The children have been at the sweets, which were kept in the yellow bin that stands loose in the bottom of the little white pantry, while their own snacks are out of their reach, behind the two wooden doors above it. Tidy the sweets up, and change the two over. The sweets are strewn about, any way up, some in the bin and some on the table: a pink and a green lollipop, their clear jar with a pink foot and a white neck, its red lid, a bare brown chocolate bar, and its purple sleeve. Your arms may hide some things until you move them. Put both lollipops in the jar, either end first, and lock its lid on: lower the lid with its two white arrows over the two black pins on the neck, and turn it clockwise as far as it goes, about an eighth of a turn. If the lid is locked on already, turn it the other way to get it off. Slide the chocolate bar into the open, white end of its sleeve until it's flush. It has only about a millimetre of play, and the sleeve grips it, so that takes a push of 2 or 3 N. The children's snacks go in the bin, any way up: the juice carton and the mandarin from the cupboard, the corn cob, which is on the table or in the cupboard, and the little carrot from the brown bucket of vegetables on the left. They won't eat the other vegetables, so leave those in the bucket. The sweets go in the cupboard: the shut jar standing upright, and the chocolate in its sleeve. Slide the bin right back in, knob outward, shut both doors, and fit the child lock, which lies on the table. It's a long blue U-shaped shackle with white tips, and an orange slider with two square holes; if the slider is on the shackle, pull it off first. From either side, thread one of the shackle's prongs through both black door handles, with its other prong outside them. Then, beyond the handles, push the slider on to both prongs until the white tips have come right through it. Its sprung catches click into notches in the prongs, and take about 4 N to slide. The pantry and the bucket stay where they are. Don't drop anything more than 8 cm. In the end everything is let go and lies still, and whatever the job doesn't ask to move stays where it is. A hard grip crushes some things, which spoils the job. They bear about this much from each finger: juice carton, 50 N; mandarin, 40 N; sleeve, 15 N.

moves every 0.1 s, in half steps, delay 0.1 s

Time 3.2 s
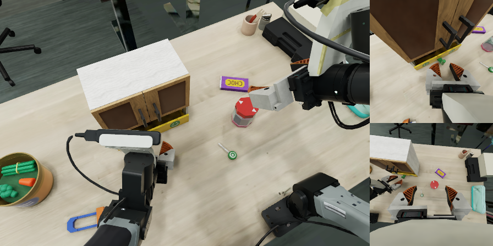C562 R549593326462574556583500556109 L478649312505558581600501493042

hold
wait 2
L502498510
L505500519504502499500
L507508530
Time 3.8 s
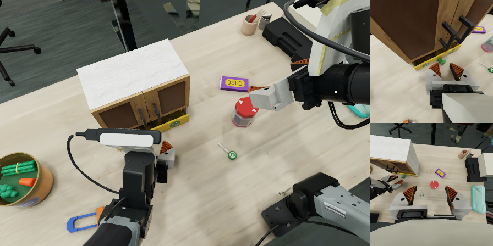C562 R549593326462574556583500556109 L479648314505557582600501493042

L507520530
L506524523
L505522519
L504516511497500499500
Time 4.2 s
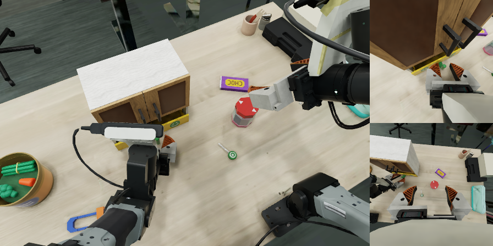C562 R549593326462574556583500556109 L480652319505557582600501493042

L502512506
L503506501
L502504499
L501506497498502501460
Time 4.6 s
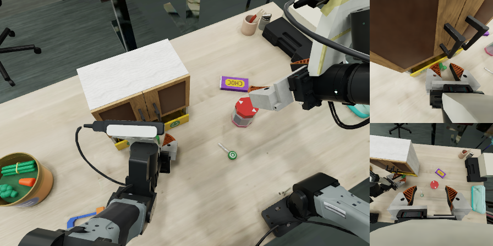C562 R549593326462574556583500556109 L480652320505557582600501493042

L501506497498502501460
L501506497498502501486
L501504497498502501488
L501504497498502501488
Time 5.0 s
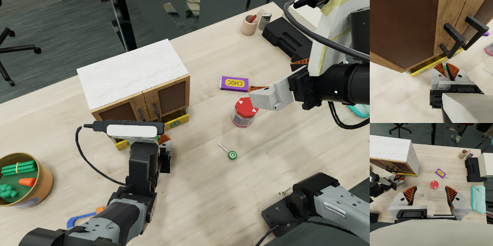C562 R549593326462574556583500556109 L480653320505557582600501493014

L501504497498502501488
L501504491498500501490
L503504486498498501490
L509504467
L516506445498496501490
L522508422497496499490
L524508408496494499490
L523510404496494499490
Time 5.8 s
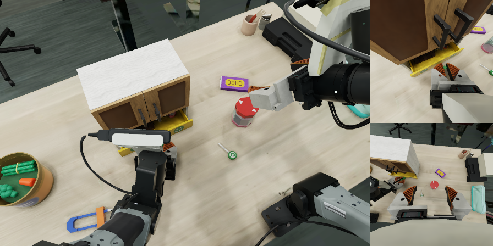C562 R549593326462574556583500556109 L485653312504557582600501494014

L520512403496492499490
L516514405496492501490
L514514403496490501490
L510514405496490501490
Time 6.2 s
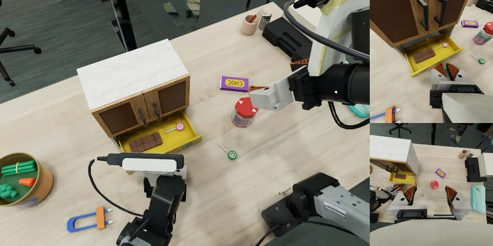C562 R549593326462574556583500556109 L492653298504558581600501494014

L506514406496490501490
L504512411499490503490
L501510416501490502490
L499510428503492501490
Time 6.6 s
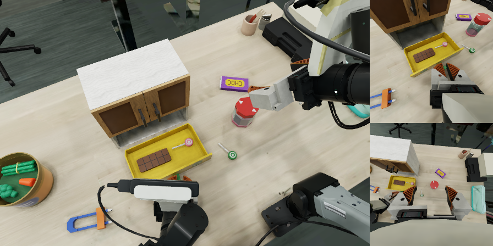C562 R549593326462574556583500556109 L498653285505559580600501493014

L498508437503492501490
L495508451503494501490
L495506462
L492504473503496501490
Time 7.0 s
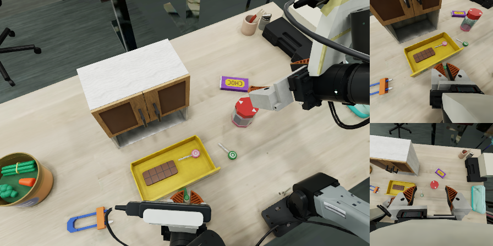C562 R549593326462574556583500556109 L502653277505559581600502492014

L493504481502498499490
L491504488
L488504490
L486504492
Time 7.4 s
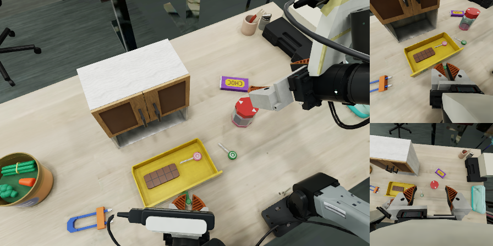C562 R549593326462574556583500556109 L503654275505558581600502492014

L486504492
L486504492500498500528
L486504492500498500527
L486504492500498500519
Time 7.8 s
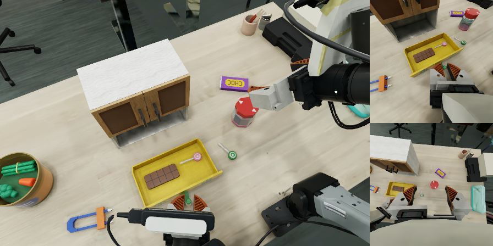C562 R549593326462574556583500556109 L503653275506558581600501492040

L487506494
L490504497
L494502500
L484498491498498507500
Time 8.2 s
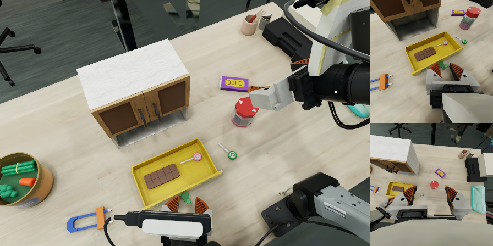C562 R549593326462574556583500556109 L501655274505559580600502492040

L474496482494496513500
L483468483498496507500
L500438487504496499500
L532416505513498483500
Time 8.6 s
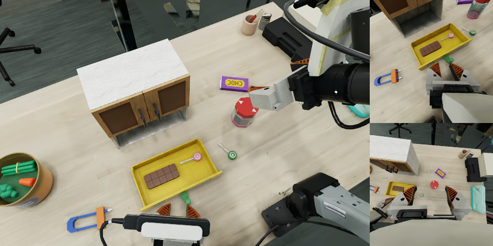C562 R549593326462574556583500556109 L495655268498564576599513492040

L551410518518498472500
L538438516512498481500
L521460511509498488500
L515472512506498494500
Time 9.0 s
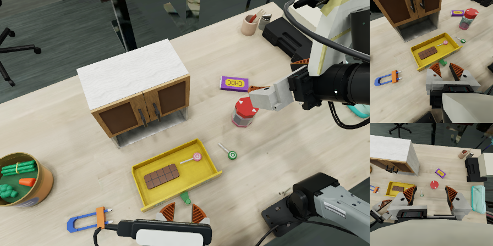C562 R549593326462574556583500556109 L499647269504560580600504492040

L514474510504498494500
L514476510504500494500
L516476509504500494500
L514480510505500496500
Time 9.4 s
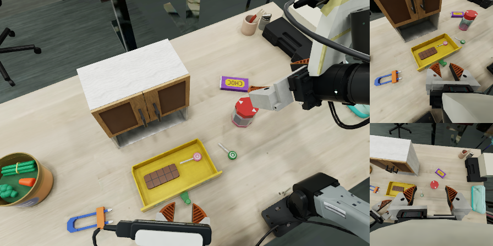C562 R549593326462574556583500556109 L500646269504559580600503492040

L509486507
L506494504
L503498501
hold
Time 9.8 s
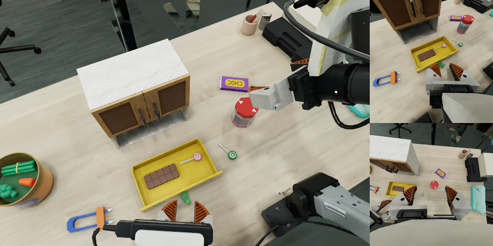C562 R549593326462574556583500556109 L501644270505558581600502493040

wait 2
L495498504495500504500
L490496508490500508500
L476476528483496511500
L466462542476490511500
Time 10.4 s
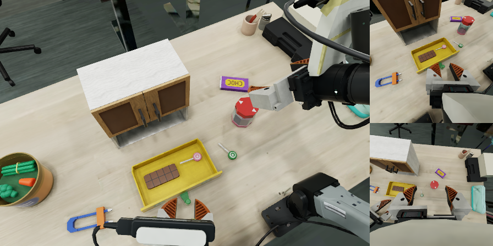C562 R549593326462574556583500556109 L499641273500560580600505496040

L463438562474488505495
L463424573472488500495
L457416582473490495495
L460414583476492492500
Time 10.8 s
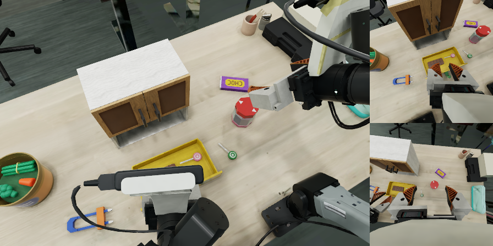C562 R549593326462574556583500556109 L489626287487568572599507511035

L461420585481496490500
L463426586487498488500
L469454579491500488500
L478478574496502489500
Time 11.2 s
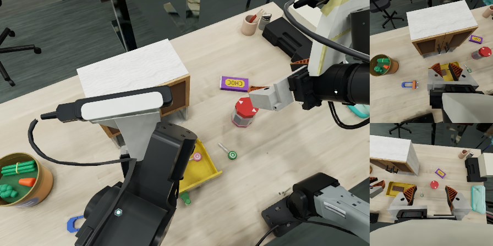C562 R549593326462574556583500556109 L479611303483572568598503521034

L488516555495504491500
L495534544495506493500
L499540522492506496500
L498540507490504497500
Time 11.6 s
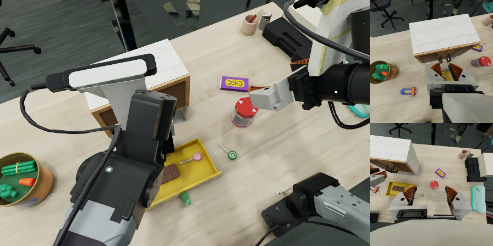C562 R549593326462574556583500556109 L477613312484572568598502521034

L499532498490504497500
L498528494492504496500
L500524494492504496500
L502524493492504496500
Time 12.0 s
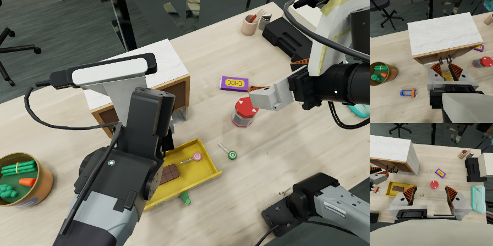C562 R549593326462574556583500556109 L477613313484572567598502521034

L501524491492502496500
L501524491492502496500
L501524491492502496500
L499522492493502498500
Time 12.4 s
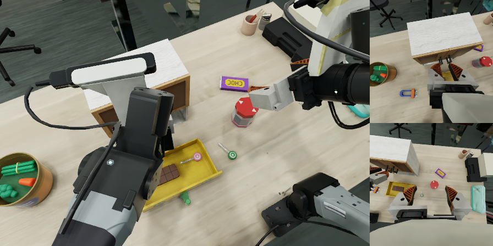C562 R549593326462574556583500556109 L477614313485573567598501520034

L499520492
L500512494
L499506496
hold
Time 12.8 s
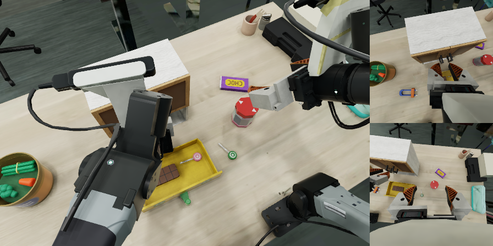C562 R549593326462574556583500556109 L477616312486574565598501520034

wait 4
L499502509502500499494
L499506515504500499494
L498516524504500499493
L497526527502502499495
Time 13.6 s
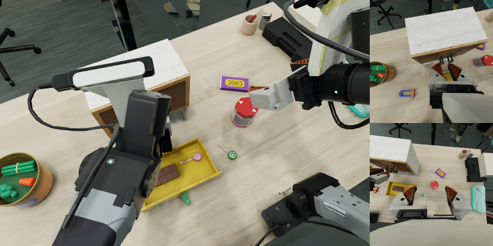C562 R549593326462574556583500556109 L476617314486574566598500520026

L495530521498502501500
L495528515
L497518510498500501500
L498510507
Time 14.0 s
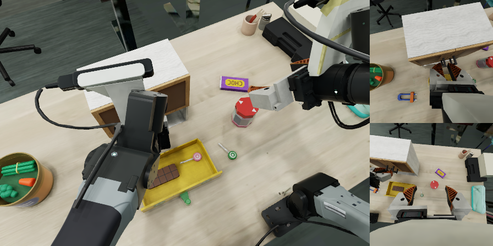C562 R549593326462574556583500556109 L475622316486575565598501520024

L500504506
L500500506
L502500506
L502498506
L502498506
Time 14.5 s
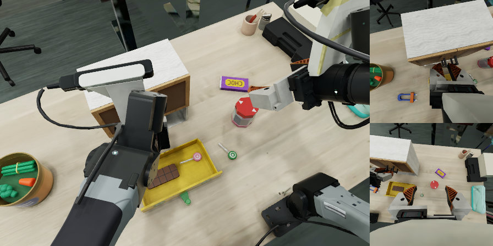C562 R549593326462574556583500556109 L475623317485575565598501520024

hold
hold
hold
hold
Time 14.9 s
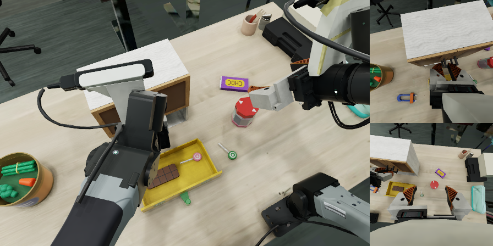C562 R549593326462574556583500556109 L475623317486575565598501520024

L500498500500500500495
L500498500500500500495
L500498500500500500495
L502498499500500500495
L500498500500500500495
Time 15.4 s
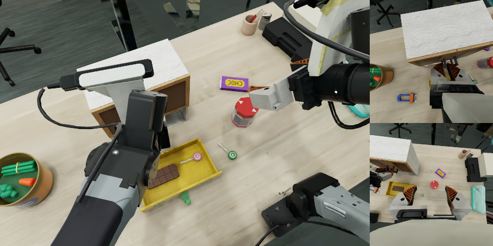C562 R549593326462574556583500556109 L475623317486575565598501520016

L500498500500500500495
L500498500500500500495
L500498500500500500495
hold
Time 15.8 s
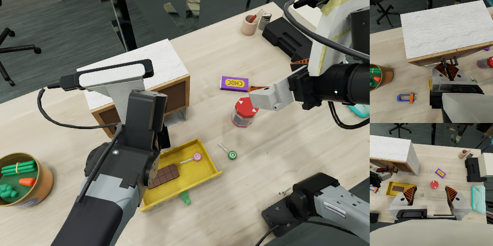C562 R549593326462574556583500556109 L475623317486575565598501520008

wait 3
L499498498
L501498496
L501498491500502500500
L502498489
L502498487
L503498484
L503498484
L501498485
L501498485
L503498484
L502498487
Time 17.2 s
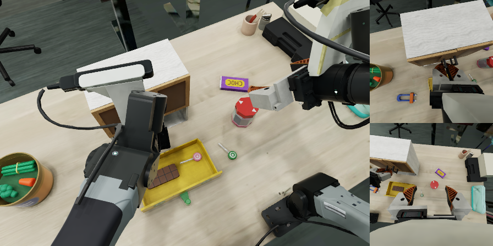C562 R549593326462574556583500556109 L475623316487575565598501520008

L499498492
L496498495
L495498498
L496498499
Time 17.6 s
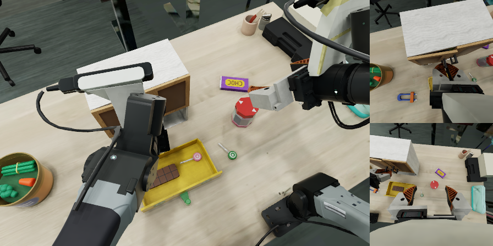C562 R549593326462574556583500556109 L475623315487575565598501519008

L496498499
L496498499
L496498499
L496498501
L496498501
L496498501
L496498501
hold
L498500494501500502500
L497500486501502502500
L497502467499506503500
L496502453499510503500
L491504441498514501500
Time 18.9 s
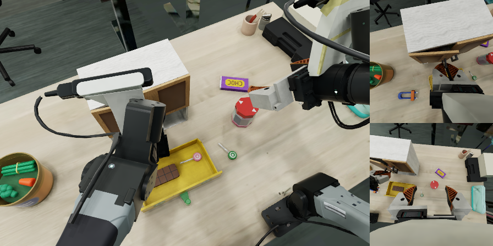C562 R549593326462574556583500556109 L475623309489575565599501516008

L487504436496516501500
L481504437496518501500
L476504441498520501500
L471502451501518502500
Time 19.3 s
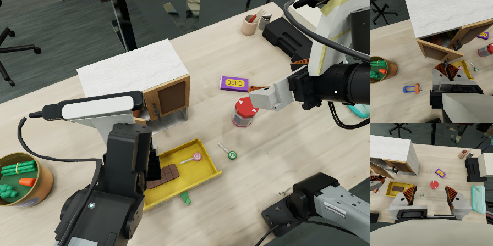C562 R549593326462574556583500556109 L471623299492575565599501512008

L470502460501518502500
L474500475501512502500
L477498485501508502500
L488498496500506500500
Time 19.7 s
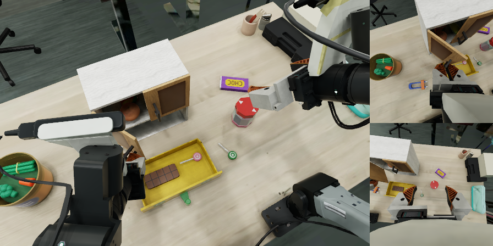C562 R549593326462574556583500556109 L466623292494575566600501508008

L494498500
L497498503500504500517
L499498504501504502517
L504500505502506499509
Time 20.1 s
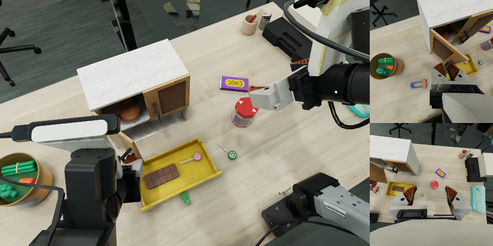C562 R549593326462574556583500556109 L464623292492575566600502509024

L508502505501506497500
L510502505501506496500
L512502504501506496500
L509502495499504496505
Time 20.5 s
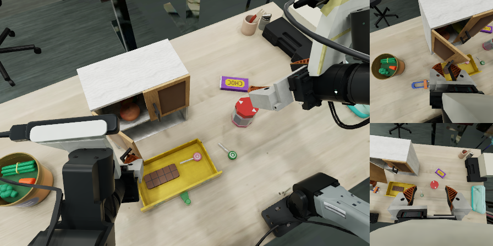C562 R549593326462574556583500556109 L464623292492575566600503508024

L506504483497500497505
L500498470497492499516
L498490458499484498514
L497482469506472498524
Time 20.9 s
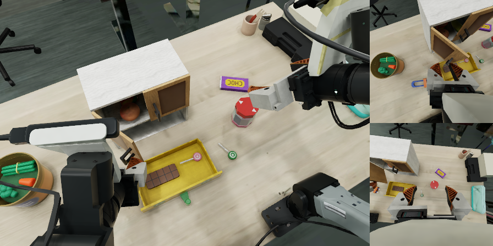C562 R549593326462574556583500556109 L465622288492575566600502510047

L499478481513460500518
L507484495513454500523
L510486503513450500516
L509490512511458500516
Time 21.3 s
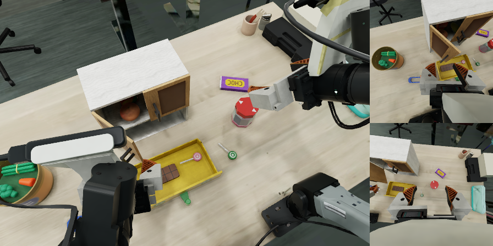C562 R549593326462574556583500556109 L470620286485572568598501521075

L509486520509468501509
L501474538511480500505
L496466555513490500500
L487466562511492500500
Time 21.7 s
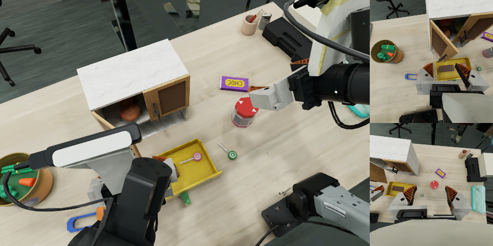C562 R549593326462574556583500556109 L472622290479572567596501530084

L478472561507494502500
L482478549503496501500
L488480536
L496478525
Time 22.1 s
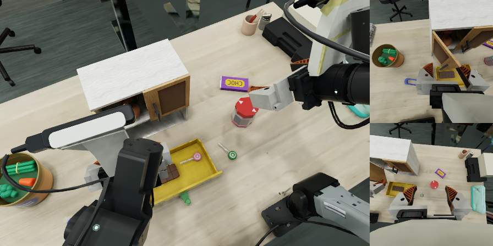C562 R549593326462574556583500556109 L467622296475571565594502533084

L503476520
L506474517
L504474518506498500500
L504474518506498500500
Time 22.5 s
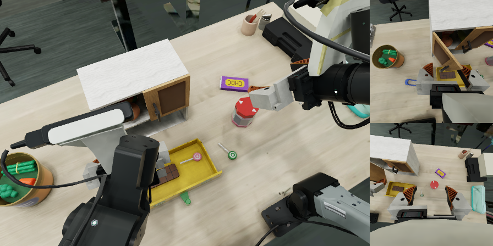C562 R549593326462574556583500556109 L467622297475572565594503533084

L504474518506498500500
L502480512
L500490506
L499496503
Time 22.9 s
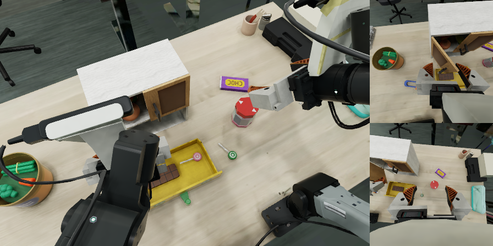C562 R549593326462574556583500556109 L468619299476570567594501533084

L496498501
L498496501
hold
hold
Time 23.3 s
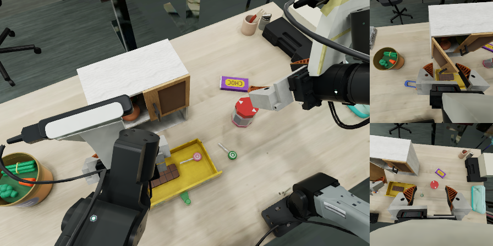C562 R549593326462574556583500556109 L467619299475570567594502534084

hold
hold
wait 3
R505518502487510498500 L497502497497506499500
R509536507475520496500 L494504494497510499500
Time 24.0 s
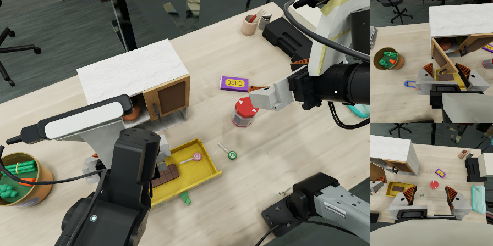C562 R549595326463575554584501555109 L467619299475570567594502534084

R511570519452534490492 L483504483497516499500
R508592533437546485492 L471506472497522499500
R503608548429556479489 L463508458498530501500
R496612555427560475493 L463520452494538500500
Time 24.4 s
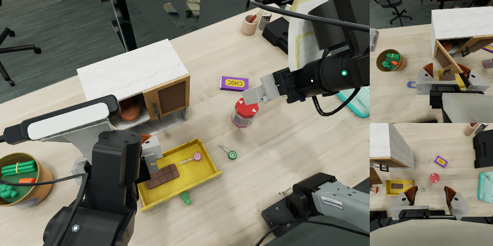C562 R549611330480593529592508538098 L461616296478569569595501530084

R493604556441556477492 L465524455494550502500
R489598557455548480495 L470524460497558503500
R492580541472534487500 L478526468497568503500
R495564532486522490500 L483524476499576503500
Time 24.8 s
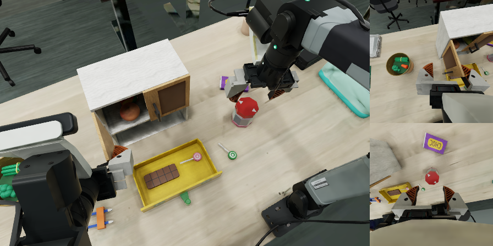C562 R547632338496600497599504513091 L446616290488569571599503515084

R499538520496512495500 L479522490499580503500
R506526504496508495500 L475512503503580501500
R509518495496504495500 L468490522511574500500
R509516495496504495500 L462478531516566503500
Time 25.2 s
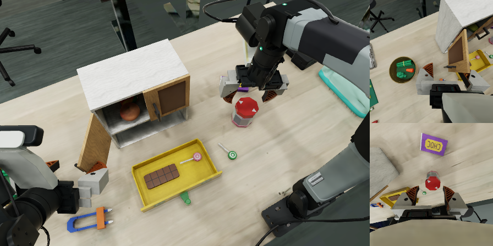C562 R546635339497600497599504510091 L436622289509575566599499487084

R509514497496504495500 L462476537518552502500
R508512497496504495500 L462476537518540502500
R508512497496504495500 L469478532515526501500
R508512497498504494500 L474480529515518499500
